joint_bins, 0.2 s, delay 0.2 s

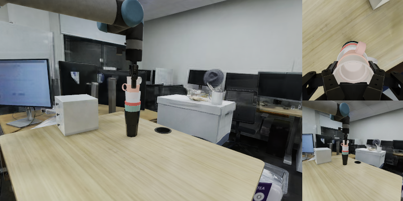R joints -199 -63 63 -90 -90 -157, 689 -96 251, 0 0 -100, 67 75 0, 59. Camera 141 -589 329, 80 56 -20, 58 -81 5

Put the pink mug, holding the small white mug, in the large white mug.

128 127 130 125 128 128 254
